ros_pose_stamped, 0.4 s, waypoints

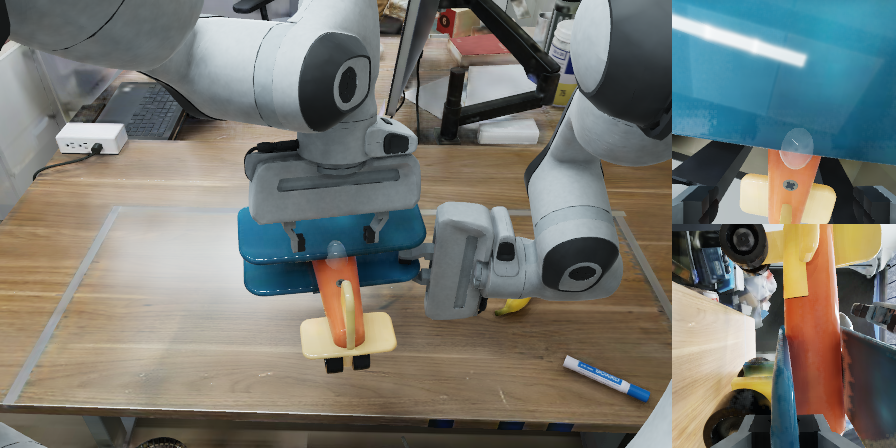R 433 -67 174, 4 100 -1, 1 1 100, 13. L 365 32 282, -23 1 -97, 27 -96 -7, 78. Camera -151 19 736, 77 2 -64, 2 -100 0
right_pose: {position: {x: 0.4330, y: -0.0670, z: 0.1744}, orientation: {x: 0.016, y: 0.709, z: 0.705, w: 0.012}}
right_gripper: {position: 0.0130}
left_pose: {position: {x: 0.3646, y: 0.0318, z: 0.2815}, orientation: {x: -0.983, y: -0.142, z: 0.114, w: 0.021}}
left_gripper: {position: 0.0776}

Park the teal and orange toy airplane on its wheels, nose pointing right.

right_pose: {position: {x: 0.4333, y: -0.0668, z: 0.1745}, orientation: {x: 0.016, y: 0.709, z: 0.705, w: 0.013}}
right_gripper: {position: 0.0000}
left_pose: {position: {x: 0.3521, y: 0.0236, z: 0.2680}, orientation: {x: -0.995, y: -0.086, z: 0.049, w: -0.008}}
left_gripper: {position: 0.0780}
